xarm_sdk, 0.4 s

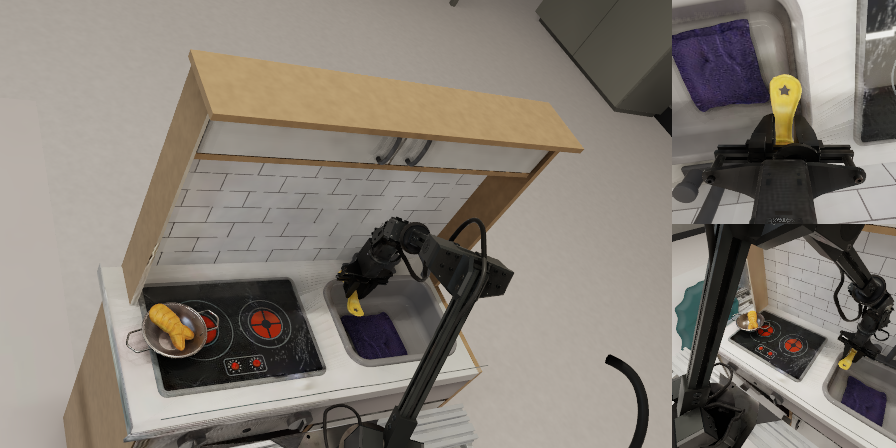R 318 -149 101, -2 2 -100, 14 99 1, 20. Camera -203 498 912, 54 -54 -65, -34 -84 42
arm.set_servo_cartesian([317.7, -149.2, 100.8, 179.2, -1.0, 172.0])
arm.set_gripper_position(297)

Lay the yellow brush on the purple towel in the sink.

arm.set_servo_cartesian([272.2, -225.7, 75.1, 179.6, 0.0, 169.5])
arm.set_gripper_position(0)
